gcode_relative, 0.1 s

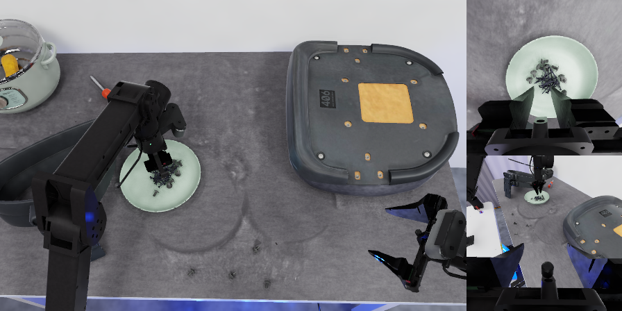R 228 -274 183, 42 71 -57, 86 -50 1, 87. L 444 193 47, -2 0 -100, -91 -42 2, 34. Camera 11 -17 850, 49 3 -87, 2 -100 -2

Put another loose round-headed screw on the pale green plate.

T1 G91 G1 X0.0 Y0.0 Z0.0 A0.0 B0.0 C0.0 S87.8
T2 G91 G1 X-29.8 Y-10.4 Z-2.5 A0.0 B0.4 C1.6 S34.2
